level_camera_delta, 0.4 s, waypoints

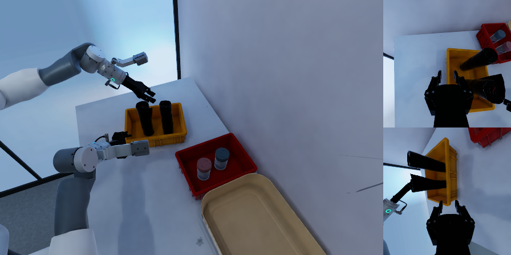R -225 632 467, 21 68 71, 12 70 -71, 40. L -166 617 693, 71 70 4, 17 -11 -98, 39. Camera 736, 0 76 65, 100 0 0

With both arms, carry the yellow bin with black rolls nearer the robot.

R500488490501500501501 L488490502501500502501
